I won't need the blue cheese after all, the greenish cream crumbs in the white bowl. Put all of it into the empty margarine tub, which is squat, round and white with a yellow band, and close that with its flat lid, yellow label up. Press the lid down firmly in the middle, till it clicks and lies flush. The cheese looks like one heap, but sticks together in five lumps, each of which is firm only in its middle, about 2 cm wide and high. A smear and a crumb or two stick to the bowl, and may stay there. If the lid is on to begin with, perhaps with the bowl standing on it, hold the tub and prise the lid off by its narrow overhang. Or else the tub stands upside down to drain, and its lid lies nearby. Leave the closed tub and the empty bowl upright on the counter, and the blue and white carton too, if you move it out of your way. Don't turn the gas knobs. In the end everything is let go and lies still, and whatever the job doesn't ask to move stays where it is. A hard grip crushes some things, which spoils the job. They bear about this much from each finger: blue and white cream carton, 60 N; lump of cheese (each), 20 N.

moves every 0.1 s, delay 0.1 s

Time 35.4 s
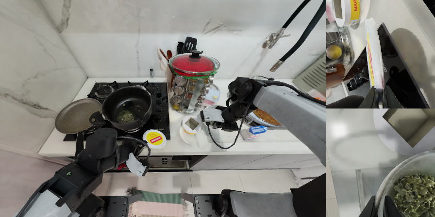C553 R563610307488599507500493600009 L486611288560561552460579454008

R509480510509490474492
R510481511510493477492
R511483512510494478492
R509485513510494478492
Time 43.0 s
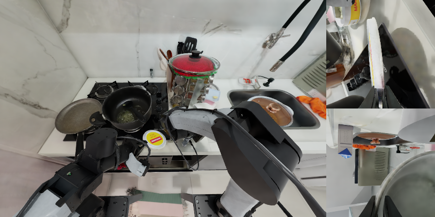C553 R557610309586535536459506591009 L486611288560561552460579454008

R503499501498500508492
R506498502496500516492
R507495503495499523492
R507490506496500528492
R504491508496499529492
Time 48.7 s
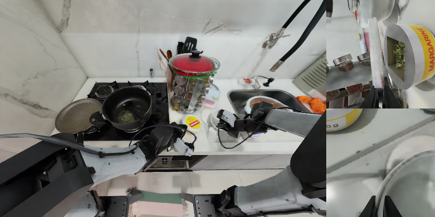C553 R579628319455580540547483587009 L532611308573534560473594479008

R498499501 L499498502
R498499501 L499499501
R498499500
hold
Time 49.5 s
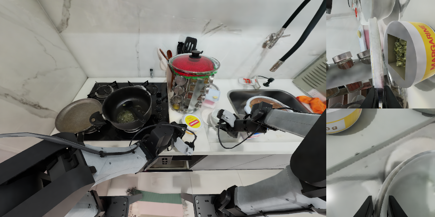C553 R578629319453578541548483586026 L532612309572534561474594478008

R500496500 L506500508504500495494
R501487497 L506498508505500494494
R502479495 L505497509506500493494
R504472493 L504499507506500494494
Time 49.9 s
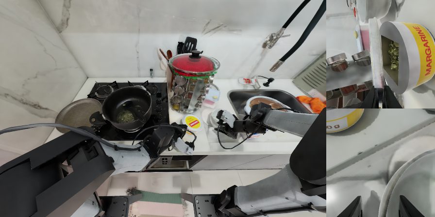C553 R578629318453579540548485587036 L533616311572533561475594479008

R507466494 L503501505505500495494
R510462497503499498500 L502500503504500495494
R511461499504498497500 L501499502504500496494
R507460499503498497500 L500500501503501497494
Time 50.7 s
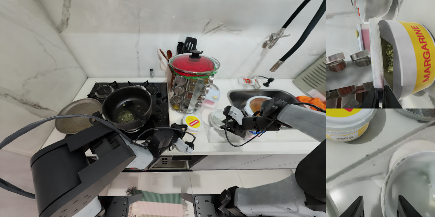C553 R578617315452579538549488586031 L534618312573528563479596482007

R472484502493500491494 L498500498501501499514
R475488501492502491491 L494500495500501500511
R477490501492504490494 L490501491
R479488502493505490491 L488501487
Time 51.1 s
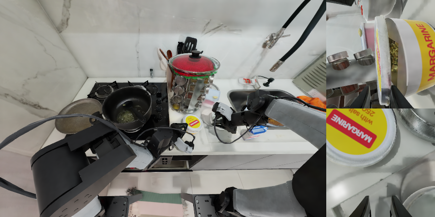C553 R566615316453583530545493589020 L534618313573526564480596483020

R479486503494505489494 L488496486
R481486504495505489493 L488481485499501501515
R485485506496505489500 L488470485499501501515
R491483508498505490500 L489469487498501502507
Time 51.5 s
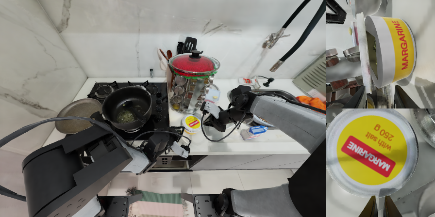C553 R555616315457587522545501589008 L529619309572530563478595480031

R496483508500504491494 L490481487496501505516
R498485507500504492494 L489498488493501508516
R499487506500503492500 L490504488492501509508
R500487507501502493500 L491502489493501508500
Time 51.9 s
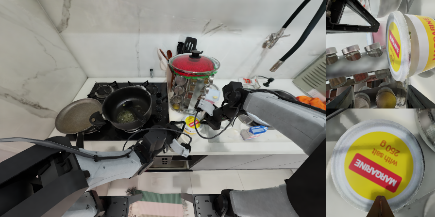C553 R550615316460590519548503588000 L528609307572529563479596481050

R501488507502502493500 L493498491495501506500
R501489507502501493500 L494495492496501505500
R501490507501501493500 L495493493496501504500
R500489508501501493500 L495490494497501504500
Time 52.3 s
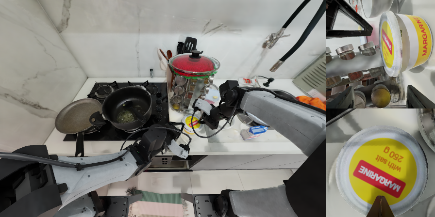C553 R548614316461591517548504587000 L526609306571535562474594477050

R503490508502501494500 L497490495498501503500
R505492507502501494500 L499491497
R507494506502501494500 L500493497
R507494506502500494500 L500492498
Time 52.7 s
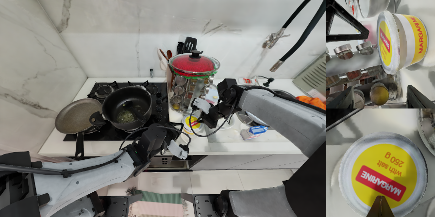C553 R547613316462591517549504587000 L525609305570537561472593475050

R506494506502500494500 L500491498
R506494506502500494500 L501490498
R505494506502500495500 L501490499
R504496504501500497500 L501494499
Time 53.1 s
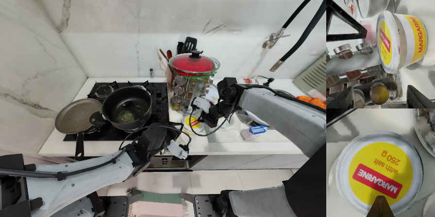C553 R548612317465592518549501587000 L525607305570538561472593475050

R502498501
L500502498
L501501498
L501500499
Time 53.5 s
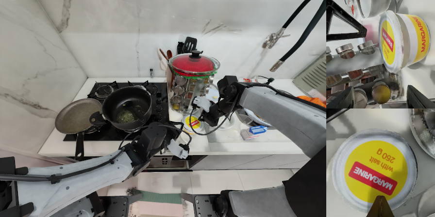C553 R549611318467593519549500587000 L525607304569538561471592475050

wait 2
R493508503
R486517505
R483523507
R485527508
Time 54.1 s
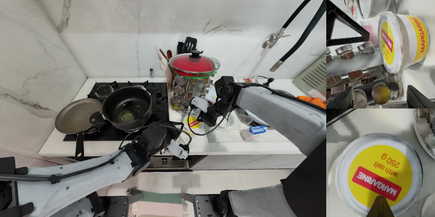C553 R546613318467593517548501588000 L525607304570538561471592475050

R493525506
R498522506503502500500
R504525500500502498500
R508531494496502495500
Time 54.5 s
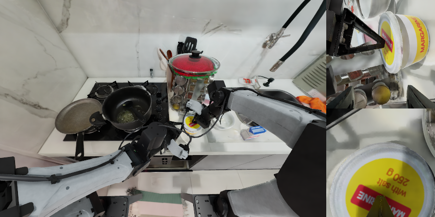C553 R543619319467593516548502588000 L525607304570538561471592475050

R511536487493502493500
R513542481490502491500
R516549475487502490500
R519555469483502487500
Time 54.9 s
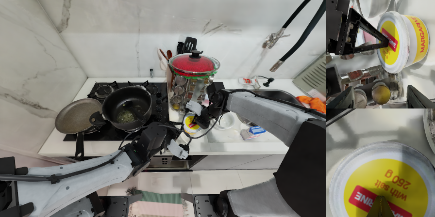C553 R543621319467593516548502587000 L525607304570538561471592475050

R519552470484502488500
R519549471485502488500
R514535481490501491500
R509524490495501494500
R505514496499501498500
R501504503502501501500
R500488503502501501500
R500472504503501501500
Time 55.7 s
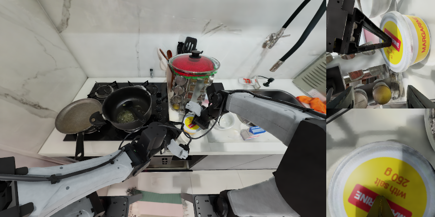C553 R543621319467593516549502587000 L525607304570538561471593475050

R513456497503501501540
R527446488503501501540
R537441476502500501540
R541440470502498501540
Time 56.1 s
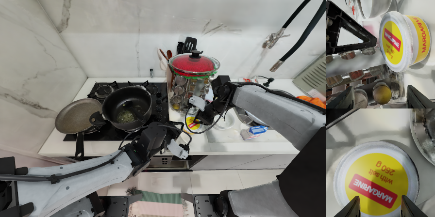C553 R548611319468593518551500586044 L525607304570538561471593475050

R524458474501496502540
R507476479500494503531
R496490484499494503516
R493492490501495503506
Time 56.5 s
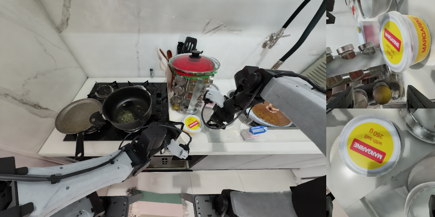C553 R558600314470594519552500585095 L525607304570538561471593475050

R494492495502497503500
R495491497503497503500
R495492497503498503500
R497493498503498502500
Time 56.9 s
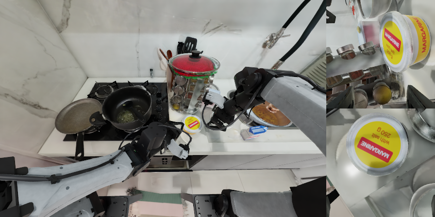C553 R557599313469593517550501586098 L525607304570538561471593475050

R498495499
hold
hold
R501502500
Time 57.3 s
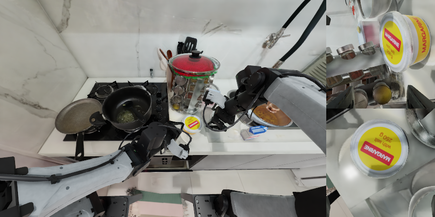C553 R556597313467592519549500587098 L525607304570538561471593475050

R501502500
hold
hold
hold
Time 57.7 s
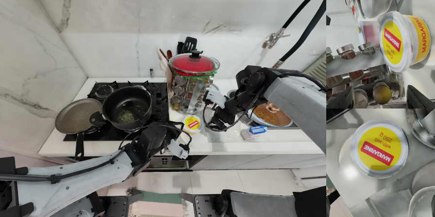C553 R556597313467592519549500587098 L525607304570538561471593475050

hold
hold
hold
hold
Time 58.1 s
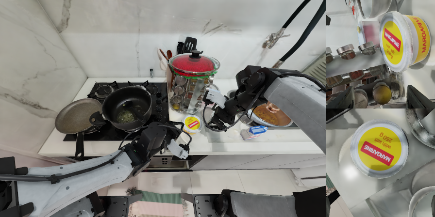C553 R556597313467592519549500587098 L525607304570538561471593475050

hold
hold
hold
hold
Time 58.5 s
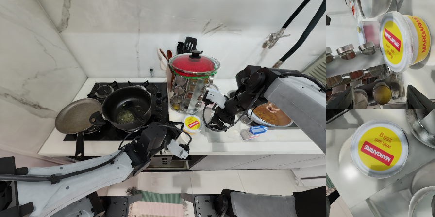C553 R556597313467592519549500587098 L525607304570538561471593475050

done
